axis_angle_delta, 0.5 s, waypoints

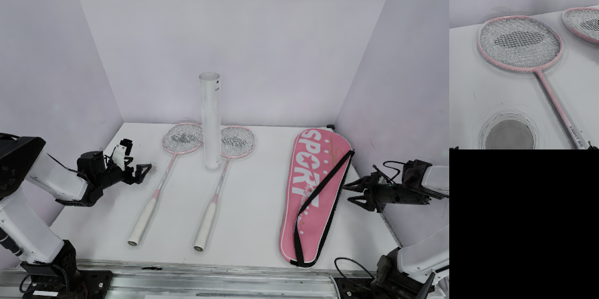R 282 -412 75, 50 56 -66, 44 49 75, 45. L 383 327 90, 85 -39 -34, -41 -91 2, 87. Camera -177 1 658, 75 1 -66, 3 -100 1

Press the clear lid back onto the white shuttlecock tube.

right position: 0.0 0.0 0.0; rotation: 0.76 -0.61 -0.23 0.1; gripper: 4.5
left position: -1.4 2.7 -4.7; rotation: 0.42 0.12 -0.90 1.1; gripper: 8.8
